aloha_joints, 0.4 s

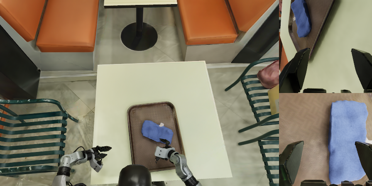R joints -7 -46 14 -33 -10 27 43, 251 -120 69, 52 51 -68, 85 -30 43, 69. L joints -10 85 -15 7 20 -64 -18, 210 169 105, 24 -75 -62, -44 48 -76, 59. Camera 69 6 1173, 42 -1 -91, 1 -100 1
[-0.181, 1.480, -0.270, 0.129, 0.345, -1.122, -0.306, 0.72, -0.130, -0.809, 0.246, -0.576, -0.175, 0.473, 0.745, 0.84]

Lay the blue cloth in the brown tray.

[-0.181, 1.480, -0.270, 0.129, 0.345, -1.122, -0.306, 0.73, -0.043, -0.878, 0.076, -0.634, -0.087, 0.431, 0.799, 0.86]
